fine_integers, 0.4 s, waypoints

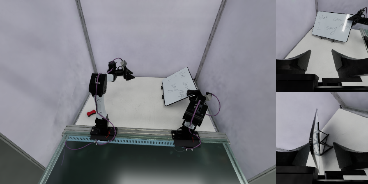R 303 -388 161, 98 -18 1, -10 -60 -80, 79. L 439 120 245, 33 -94 -4, -94 -33 2, 74. Camera -538 17 894, 75 4 -66, 6 -100 0
30258,-38838,16123,-16228,10019,-18006,7921,43897,12006,24467,14982,-10356,14142,7445

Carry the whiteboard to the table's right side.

30058,-38849,17723,-15805,9591,-18211,7864,43889,12003,24474,14950,-10384,14196,7418
